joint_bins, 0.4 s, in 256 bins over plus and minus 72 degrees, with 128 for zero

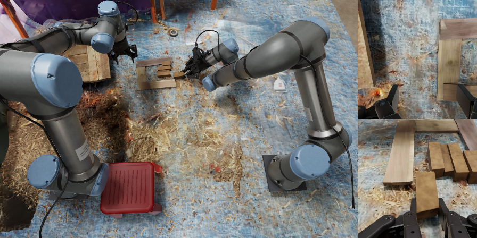R joints -56 -139 -102 2 132 -51, 557 -46 28, -5 76 -65, 100 8 2, 28. L joints -98 -112 -99 -59 90 -16, 565 249 139, 0 1 -100, 11 -99 -1, 73. Camera -162 7 1031, 41 -2 -91, -4 -100 0

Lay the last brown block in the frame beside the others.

130 127 128 129 127 130 0 128 128 128 128 128 128 212
